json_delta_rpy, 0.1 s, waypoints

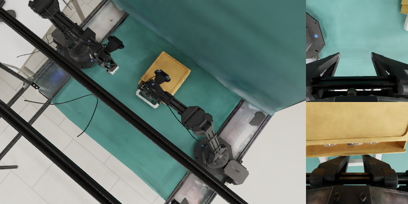R 42 -10 55, -2 -4 -100, 2 -100 4, 26. L 0 254 179, -1 -1 -100, -2 -100 1, 65. Camera -223 -231 1509, 17 13 -98, 63 -78 0

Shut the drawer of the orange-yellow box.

{"right": {"position": {"x": 13.8, "y": 4.5, "z": 10.6}, "rotation": {"roll": 1.2, "pitch": -0.6, "yaw": 0.3}}, "left": {"position": {"x": 0.1, "y": 0.6, "z": -0.3}, "rotation": {"roll": 0.0, "pitch": 0.2, "yaw": 0.3}}}
